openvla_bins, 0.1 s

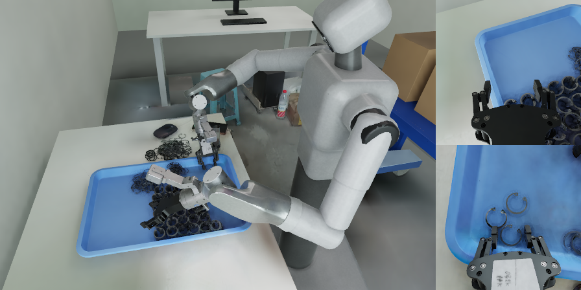R -35 80 1192, 19 98 11, -93 21 -28, 42. L -201 204 864, -82 39 41, 13 -58 80, 70. Camera 815, 0 -79 -62

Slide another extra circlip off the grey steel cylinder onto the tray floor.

128 128 128 128 128 128 134 128 128 128 128 128 128 255
